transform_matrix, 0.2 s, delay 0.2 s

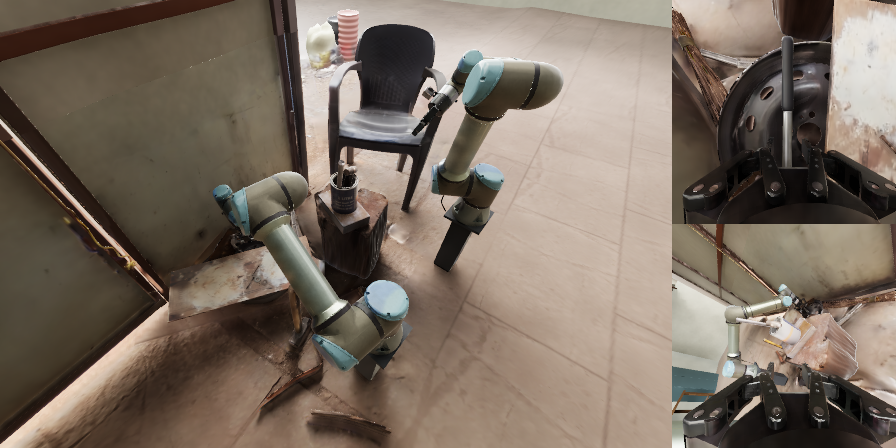R 325 -332 291, 13 86 -50, 43 -50 -75, 48. L 771 309 -172, -6 -11 -99, -89 47 0, 48. Camera -130 691 919, 44 -50 -75, -75 -66 0
right matrix: 0.893 0.431 0.127 0.325 0.121 -0.503 0.856 -0.332 0.433 -0.749 -0.501 0.291; gripper: 0.048
left matrix: -0.462 -0.885 -0.058 0.771 -0.878 0.465 -0.113 0.309 0.127 -0.001 -0.992 -0.172; gripper: 0.048

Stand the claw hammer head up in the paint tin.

right matrix: 0.894 0.430 0.128 0.325 0.119 -0.502 0.857 -0.332 0.433 -0.750 -0.500 0.291; gripper: 0.049
left matrix: -0.460 -0.886 -0.060 0.769 -0.879 0.464 -0.112 0.307 0.127 0.001 -0.992 -0.193; gripper: 0.008
